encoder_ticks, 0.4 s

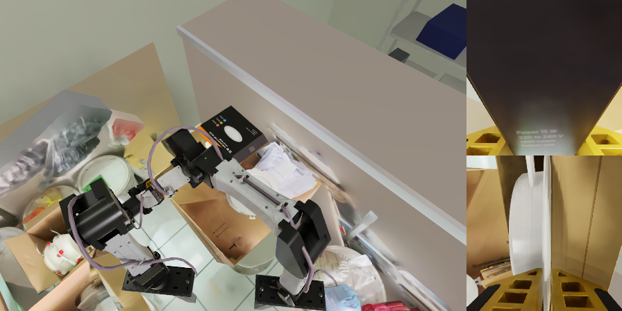R joints 52 100 91 -47 4 -90, 288 151 207, 39 40 -83, 52 65 56, 4. L joints 44 103 18 38 70 80, 288 267 51, 83 -50 -26, -55 -61 -57, 36. Camera -84 -12 890, 53 2 -84, 9 -100 3
2638,3187,3079,1518,2090,1028,4,2554,3217,2254,2481,2844,2964,36

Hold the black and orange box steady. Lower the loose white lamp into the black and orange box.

2633,3214,3074,1557,2083,1015,0,2554,3217,2254,2481,2844,2965,25
